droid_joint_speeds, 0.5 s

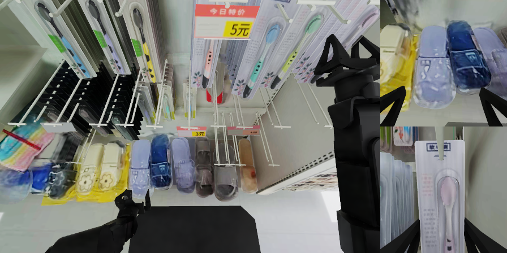R joints 0 20 -6 -116 -21 -3 7, 556 -307 839, 94 0 34, 0 -100 0, 55. L joints 8 -6 14 1 -14 -6 50, 353 266 222, 85 0 -53, 0 -100 0, 99. Torso joints 107. Base. Camera 220 24 1056, 50 -1 -86, -1 -100 0

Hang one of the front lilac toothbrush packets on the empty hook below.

[0.30, -0.01, -0.13, -0.24, -0.05, 0.01, -0.03, 0.54, 0.00, 0.00, 0.00, 0.00, 0.00, 0.00, 0.00, 0.01, 0.000, 0.000, 0.000, 0.002]
